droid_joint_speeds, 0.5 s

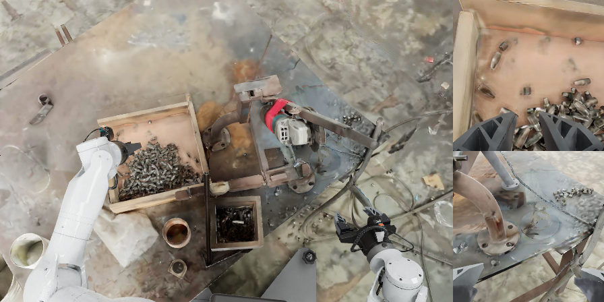R joints -119 -80 125 -135 -1 49 49, 350 -297 166, 77 25 -59, 28 -96 -4, 79. L joints 72 -40 -77 -90 -108 52 56, 493 391 91, 45 2 -89, 36 -92 17, 18. Camera 64 46 1267, 37 2 -93, 11 -99 2

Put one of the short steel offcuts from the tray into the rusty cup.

[0.00, 0.00, 0.00, 0.00, 0.00, 0.00, 0.00, 0.00, -0.47, -0.27, 0.43, 0.71, 0.41, 0.10, -0.29, 0.76]
